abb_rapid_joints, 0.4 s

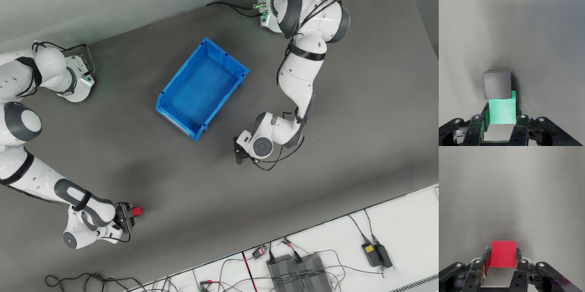R joints -13 42 15 -100 22 138 -106, 661 -431 30, 0 42 -91, 100 -2 -1, 35. L joints -15 41 -17 -101 17 138 59, 559 190 26, -2 1 -100, -99 16 2, 35. Camera 563 22 1403, -5 2 -100, 32 95 0
T_ROB_R: MoveAbsJ [-12.9,42.0,14.8,-99.7,21.9,138.2,-106.0], vmax, fine, tool0;
T_ROB_R: g_MoveTo 34.7;
T_ROB_L: MoveAbsJ [-14.6,40.9,-17.1,-101.1,16.9,138.0,58.7], vmax, fine, tool0;
T_ROB_L: g_MoveTo 35.2;

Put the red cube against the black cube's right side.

T_ROB_R: MoveAbsJ [-12.8,43.2,14.9,-99.0,22.0,139.1,-106.2], vmax, fine, tool0;
T_ROB_R: g_MoveTo 0.3;
T_ROB_L: MoveAbsJ [-15.0,40.7,-16.7,-101.4,17.5,138.6,57.5], vmax, fine, tool0;
T_ROB_L: g_MoveTo 56.4;
